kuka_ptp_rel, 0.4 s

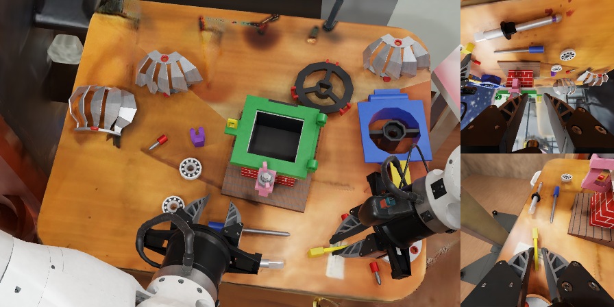R joints -24 -49 -37 -67 44 -20 35, 330 -150 15, -12 63 -77, 99 12 -6, 16. L joints 22 -65 47 -109 97 34 -70, 365 28 115, 81 -21 -55, 26 97 1, 29. Camera 95 19 924, 39 -1 -92, -2 -100 0

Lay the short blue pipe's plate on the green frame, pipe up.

R: PTP_REL {A1 6.74, A2 4.98, A3 -0.74, A4 -6.51, A5 -0.84, A6 5.17, A7 2.48}
R: GRIP(19.9)
L: GRIP(30.0)
